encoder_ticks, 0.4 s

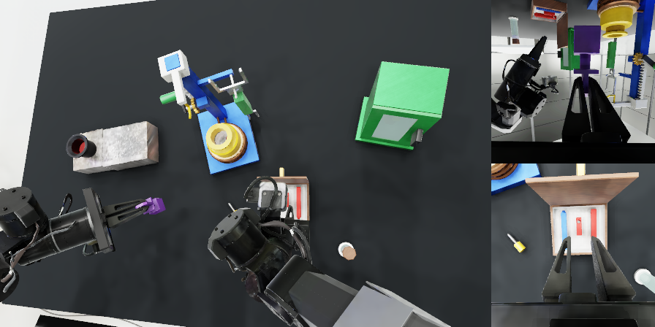R joints 54 96 -58 5 -45 34, 324 -112 88, 57 0 -82, -1 -100 -1, 21. L joints -23 74 -38 -21 -32 -147, 317 129 174, 39 -79 -47, 90 44 2, 5. Camera 302 -190 703, 17 24 -96, 5 -97 -23
2658,3135,1394,2107,1532,2439,21,1789,2893,1613,1814,1686,380,5

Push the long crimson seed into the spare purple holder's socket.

2680,3143,1519,1945,1493,2419,22,1789,2893,1613,1814,1686,380,0
